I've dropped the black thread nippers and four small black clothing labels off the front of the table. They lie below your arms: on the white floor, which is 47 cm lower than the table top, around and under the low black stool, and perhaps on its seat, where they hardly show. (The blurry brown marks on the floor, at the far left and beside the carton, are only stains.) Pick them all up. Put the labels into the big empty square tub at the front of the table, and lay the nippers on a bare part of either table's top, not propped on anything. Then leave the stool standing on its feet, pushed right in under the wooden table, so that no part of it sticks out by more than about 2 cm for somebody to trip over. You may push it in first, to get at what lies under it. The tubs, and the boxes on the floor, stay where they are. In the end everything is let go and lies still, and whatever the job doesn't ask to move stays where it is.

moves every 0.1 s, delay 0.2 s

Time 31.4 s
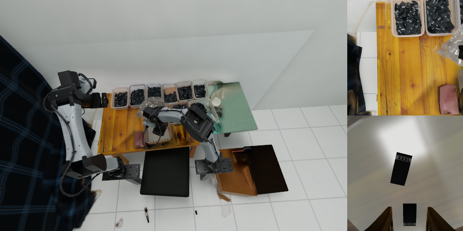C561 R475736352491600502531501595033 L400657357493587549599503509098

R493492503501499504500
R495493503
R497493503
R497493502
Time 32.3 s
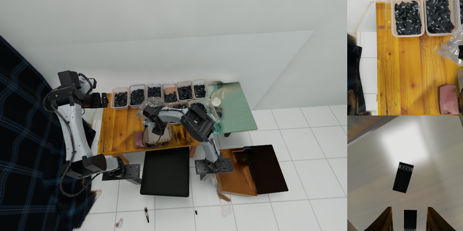C561 R473735352487599502530502595033 L400657357492587549599503509098

hold
hold
hold
R500491500
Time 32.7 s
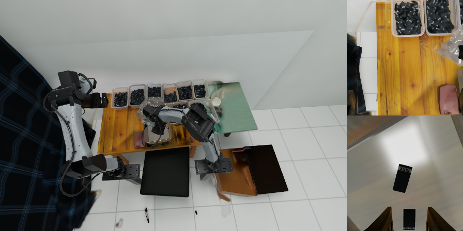C561 R473734353486599503530501595033 L400657357492587549599503509098

R499481500
R499464498501497501500
R503452494501495501500
R505449486501489501500
R505452479502483502500
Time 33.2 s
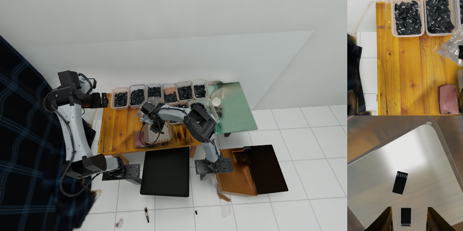C561 R470724355481598506529499596033 L400657357492587549599503509098

R500466469502476501500
R494477461502471501500
R484489453502465501500
R478496448503462501500
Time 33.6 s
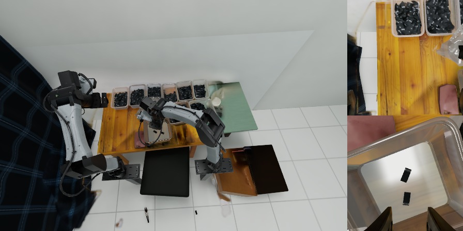C561 R468708349474596508511494599033 L400657357492587549599503509098

R475503442504459501515
R474508438504458500515
R477516437504459499519
R480524437504461498512
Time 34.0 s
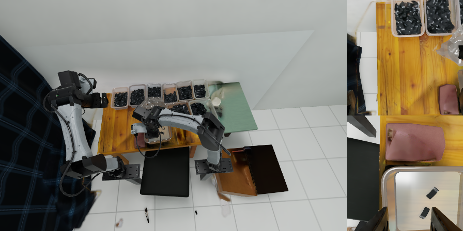C561 R458707329471596500466490594050 L400657357492587549599503509098

R489535444504466495518
R499547449503471490513
R517562456503477483519
R531571460504481478513
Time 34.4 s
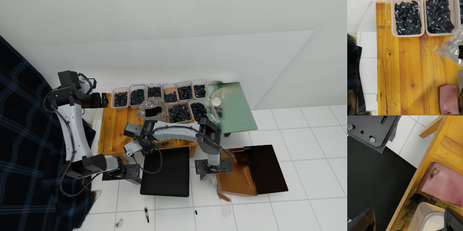C561 R453709312471596495438486577071 L400657357492587549599503509098

R544574461506483475518
R551574461508485474512
R552571456510483475508
R550569453511482477500
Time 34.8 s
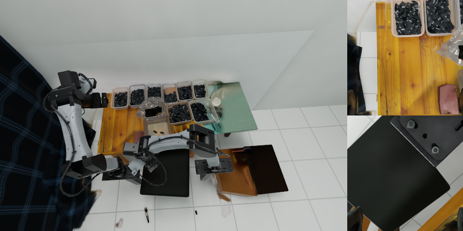C561 R463728294494600493421500561095 L400657357492587549599503509098

R542569449512481482500
R536570450513481485500
R528572452514482490500
R522574454514482494500
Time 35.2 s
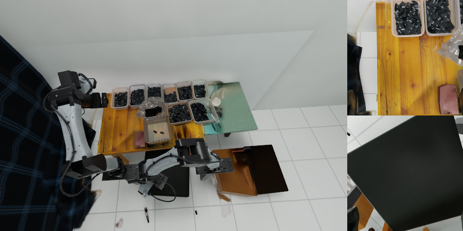C561 R471743276508600500409507541097 L400657357492587549599503509098

R515572454513482499500
R508570453511482503500
R507569462509485504500
R508568473509487504500
